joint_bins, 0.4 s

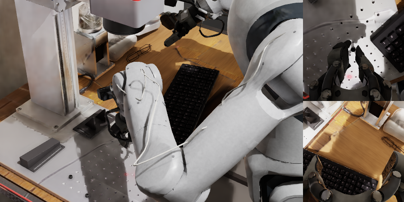R joints -109 -78 124 -134 -51 -29 61, 354 -340 189, 79 23 -57, 29 -96 2, 121. L joints 39 -65 -20 -99 43 14 -71, 372 13 59, 21 -25 -94, -77 -64 0, 8. Camera 80 934 921, 19 -77 -61, -97 -24 0

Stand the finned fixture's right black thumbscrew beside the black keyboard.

128 128 128 128 128 128 128 255 112 101 138 158 122 131 131 0
